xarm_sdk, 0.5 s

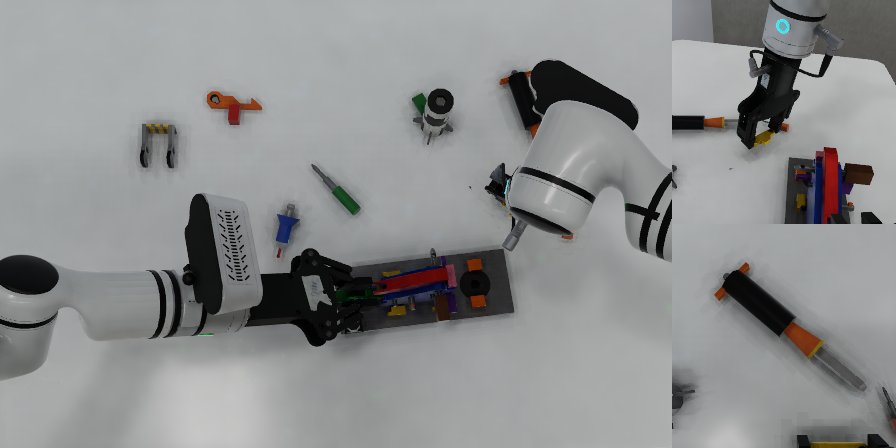R 398 -159 34, 19 -15 -97, -58 -81 1, 45. L 299 28 100, 9 -83 -55, -98 -16 9, 15. Camera 168 60 929, 24 -1 -97, -6 -100 0
right.set_servo_cartesian([397.7, -159.4, 33.9, 179.4, -13.7, -35.6])
right.set_gripper_position(621)
left.set_servo_cartesian([299.0, 27.9, 99.6, 170.4, -55.9, -72.5])
left.set_gripper_position(209)

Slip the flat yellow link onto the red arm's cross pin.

right.set_servo_cartesian([346.9, -129.1, 142.8, 190.2, 5.4, -59.6])
right.set_gripper_position(0)
left.set_servo_cartesian([228.0, -0.9, 125.0, 157.1, -21.8, -34.1])
left.set_gripper_position(195)
